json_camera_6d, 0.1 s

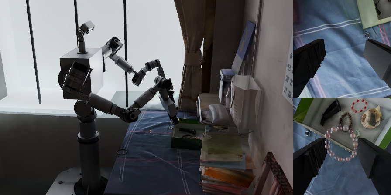R 166 137 1889, 33 78 53, 32 43 -84, 50. L 166 39 2161, 31 94 17, -45 30 -84, 64. Camera 921, 0 -94 -34
{"right": {"position": [0.166, 0.137, 1.889], "rotation": [0.887, -0.447, 0.112, 0.323, 0.430, -0.843], "gripper": 0.050}, "left": {"position": [0.166, 0.039, 2.161], "rotation": [0.839, -0.182, -0.512, -0.449, 0.299, -0.842], "gripper": 0.064}}

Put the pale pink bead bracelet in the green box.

{"right": {"position": [0.213, 0.160, 1.914], "rotation": [0.886, -0.461, -0.056, 0.208, 0.502, -0.840], "gripper": 0.007}, "left": {"position": [0.166, 0.039, 2.161], "rotation": [0.840, -0.182, -0.511, -0.448, 0.299, -0.843], "gripper": 0.064}}
